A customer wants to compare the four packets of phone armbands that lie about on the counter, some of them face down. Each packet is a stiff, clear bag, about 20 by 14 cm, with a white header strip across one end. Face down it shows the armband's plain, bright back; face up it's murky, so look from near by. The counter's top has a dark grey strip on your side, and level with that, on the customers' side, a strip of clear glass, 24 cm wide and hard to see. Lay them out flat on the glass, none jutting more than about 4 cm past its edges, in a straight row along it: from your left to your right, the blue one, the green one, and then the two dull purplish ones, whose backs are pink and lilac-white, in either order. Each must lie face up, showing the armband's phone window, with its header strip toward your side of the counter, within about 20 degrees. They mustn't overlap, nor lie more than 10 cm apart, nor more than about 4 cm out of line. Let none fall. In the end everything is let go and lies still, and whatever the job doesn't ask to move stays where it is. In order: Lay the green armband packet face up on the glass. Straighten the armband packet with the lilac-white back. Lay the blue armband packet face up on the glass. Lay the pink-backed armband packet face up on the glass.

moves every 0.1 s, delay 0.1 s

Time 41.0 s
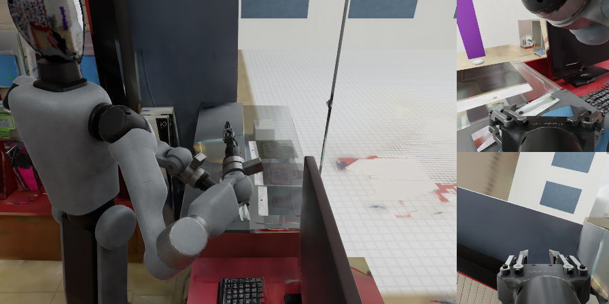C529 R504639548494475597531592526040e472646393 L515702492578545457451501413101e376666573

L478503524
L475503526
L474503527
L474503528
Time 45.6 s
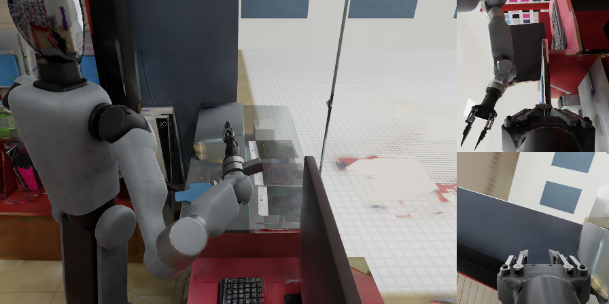C529 R504639548494475597531592526040e472646393 L459701528585497448501600497003e315653587

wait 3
L501494499
L503490498
L508479504501500498499
L511471510502500497499
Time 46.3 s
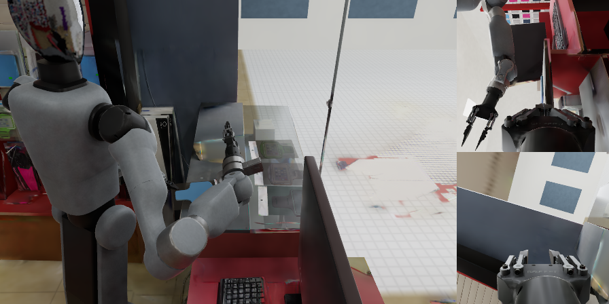C529 R504639548494475597531592526040e472646393 L460699528585497448501600497002e315652588

L515463524504500496499
Re505494499 L517460532505500496499
Re505493499 L519459543507499494499e502491507
L519460547507500494499e504493506
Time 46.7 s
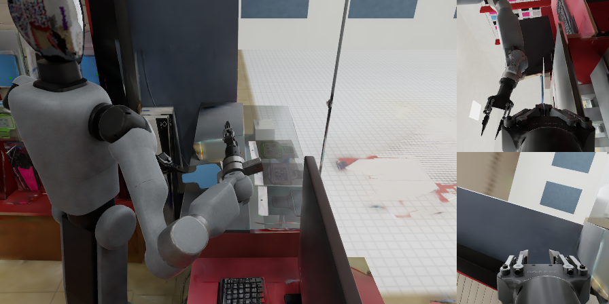C529 R504639548495475597531592526040e473646393 L465687537585496448505600501002e316648591

L518464553507498494499
L517462555508497494499
R499506499500496503500 L512463553508497495499
R497512498500491505500 L509461556507495496499
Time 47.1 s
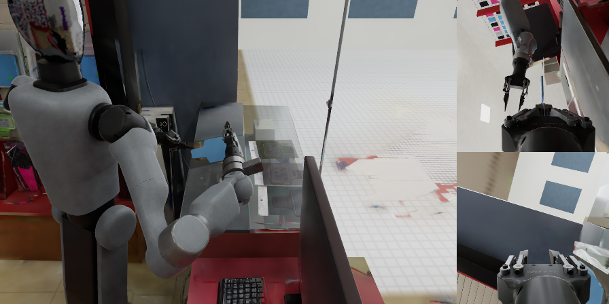C529 R503639548494475597531592526040e473645393 L472671556585494448514598512002e318644594

R494524503498484503500e541480516 L505467551506495497499
R492531508498479501500e558475528 L502472543506495497499
R494530511498483498500 L501480531504496498499
R498523511499489496500 L500486521503498499499
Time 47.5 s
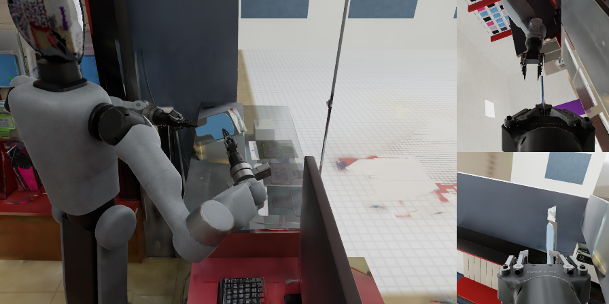C529 R499648549472475593519593531040e488639400 L475655578588494453518596522002e318637597

R499510507500494498500e519494516 L500495510
R502502503e513489507 L500499505
hold
hold
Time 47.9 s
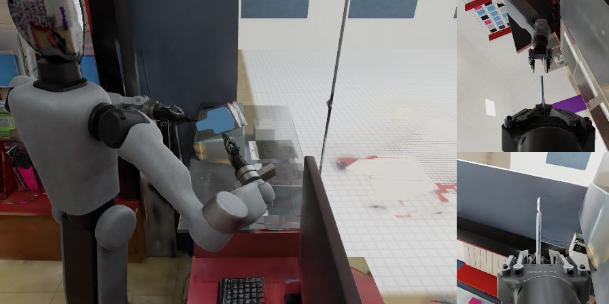C529 R498653551464476590519593532040e495638406 L475653581589494454519595524002e317636597

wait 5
R497498508500500500495
R494496516500500500495
R488491527501500500486e508507513
R483489534501500500489e509511518
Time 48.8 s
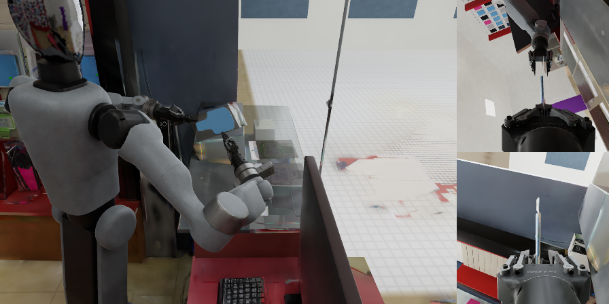C529 R497652555465476591519593532035e496640408 L475653581589494454519595524002e317636597

R483490529500499499487
R488490522501499500493
R494494512501500500475
R496497505501500501478e506495504
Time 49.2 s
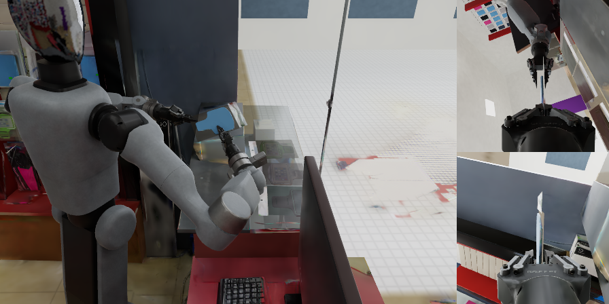C529 R493649566465476591520593532017e498644413 L475653581589494454519595524002e317636597

R498499502500500500488e507491502
R498498501
R499498501
R498498500
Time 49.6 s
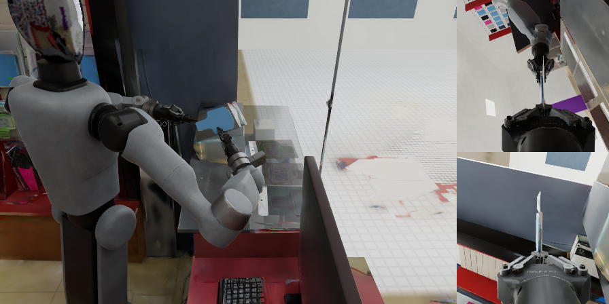C529 R492649567465476591519593532002e500642414 L475653582589494454519595524002e317636597

R498498500
R499498500
R499499500
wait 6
L500500500500500500514
L499500500500500500510
L493500503499500500526
Re505492501 L488499506499500499519
R507501501500501499498e507491502 L473498512500500499523e479486497
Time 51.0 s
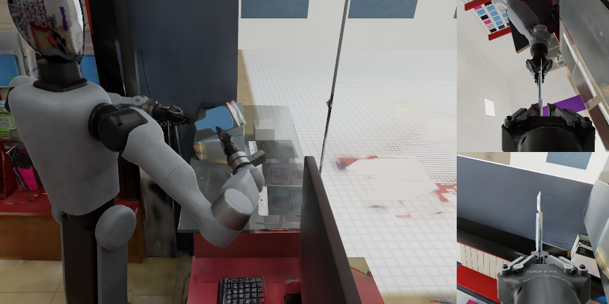C529 R491648567464476590519593533002e500642414 L474653582589494455518595524022e315635597

R511503501500502496498 L460498516500500499513e470482494
R520505510502505488498 L463498511500500500509
R527506519503508481498 L472498499
R536506533505511471498 L485497494
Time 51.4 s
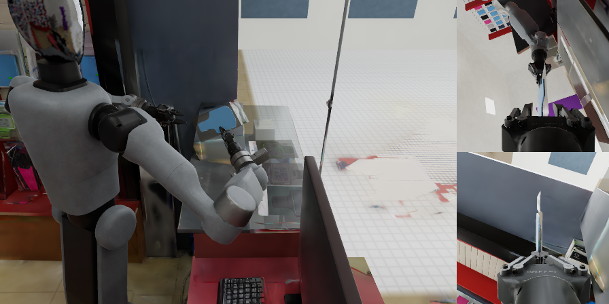C529 R496650569465479591532589533002e502642417 L460654588589495455518595524040e306630595

R539508543507513462498 L494498497
R541507551507513458498 L499496497
R539507555506512457498 L499497499e500492503
R540506556505511456498 L499497499e500490503
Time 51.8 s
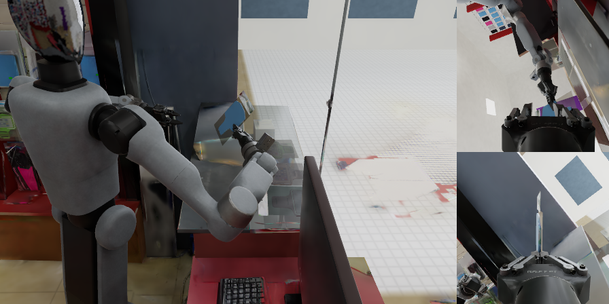C529 R509655587471490595580553529002e504651430 L458654586589494454518595524040e304629594

R539508555504510456498e508513551 L500496500
R540510554501508455498e508507552 L500497500
R540511555500507455498
R542511554498506455498
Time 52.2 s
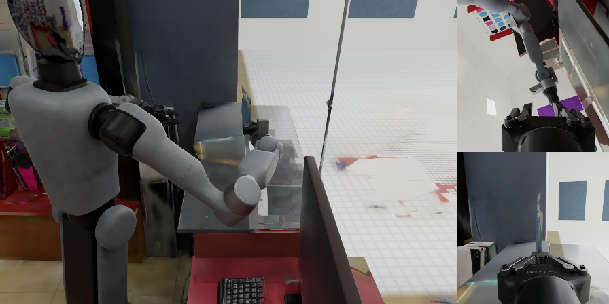C529 R525661609481504598598489519002e507655450 L458653586589494454519595524040e304627595

R541515553496505455498
R541516552494503455498 Le501490503
R540517551492502455498 Le501489503
R536521545492499456498
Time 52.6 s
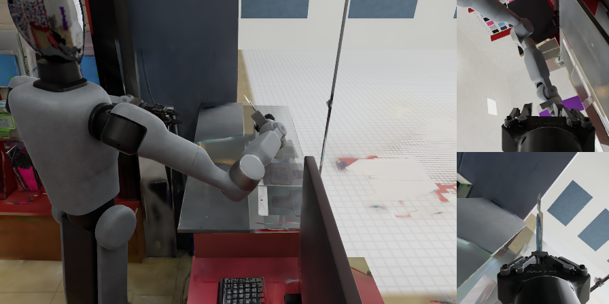C529 R542669631495520598569430517002e511650472 L458653586589494454519595524040e304626595

R531525539491496456498
R524530525492495462498
R516529516494494467498e493492530
R511527505496495477498e494499517
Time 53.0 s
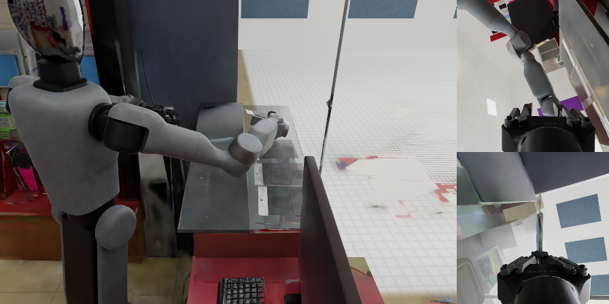C529 R553678645505529595516405528002e511642490 L458653586589494454519595524040e304625596

R504520501498496486498
R503510498499498493498 Le501492502
R501505499 Le501493502
hold
